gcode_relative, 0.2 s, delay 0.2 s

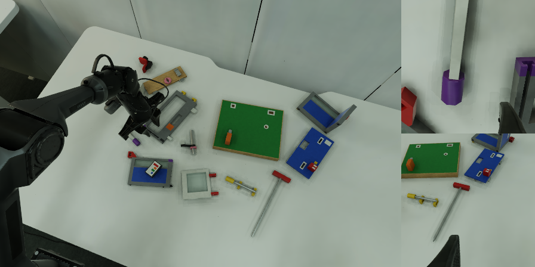R 114 -284 282, 84 14 -53, 15 -99 -3, 100. L 426 244 31, -4 -17 -98, 94 -33 2, 36. Camera 164 -1 733, 38 13 -92, 31 -95 0

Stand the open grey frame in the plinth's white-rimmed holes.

T2 G91 G1 X0.2 Y0.0 Z-0.1 A0.0 B0.0 C0.0 S36.2
